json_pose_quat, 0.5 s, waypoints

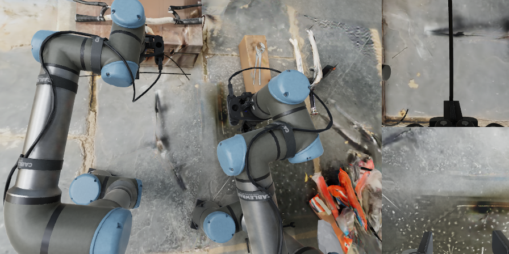R 379 -178 428, 0 0 -100, 93 38 1, 60. L 453 219 371, 0 1 -100, -93 -37 0, 3. Camera 131 43 1131, 24 -9 -97, 28 -95 16
{"right": {"position": [0.379, -0.178, 0.428], "rotation": [0.000, 0.559, 0.829, 0.003], "gripper": 0.060}, "left": {"position": [0.453, 0.219, 0.371], "rotation": [0.001, -0.828, 0.561, 0.003], "gripper": 0.003}}

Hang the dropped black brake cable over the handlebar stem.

{"right": {"rotation": [0.000, 0.559, 0.829, 0.002]}, "left": {"position": [0.497, 0.219, 0.379], "rotation": [0.002, -0.827, 0.562, 0.004], "gripper": 0.000}}
